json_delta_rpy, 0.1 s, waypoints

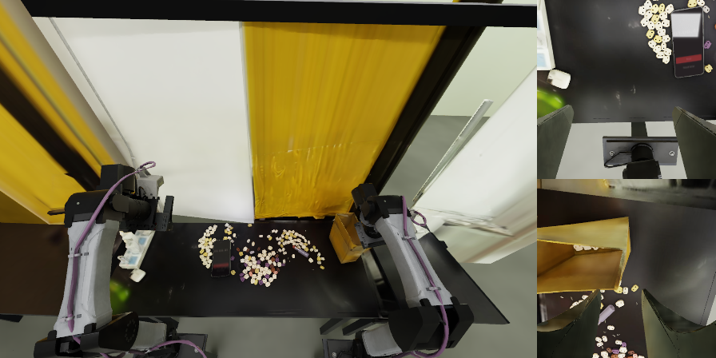R 293 -334 232, 15 -46 -87, -99 -11 -11, 35. L 276 353 320, 51 0 -86, -2 -100 -1, 87. Camera -48 -1 881, 69 1 -72, 3 -100 1

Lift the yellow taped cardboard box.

{"right": {"position": {"x": 5.6, "y": 0.8, "z": -8.3}, "rotation": {"roll": -0.8, "pitch": -1.7, "yaw": -11.7}, "grip": 0.40}}
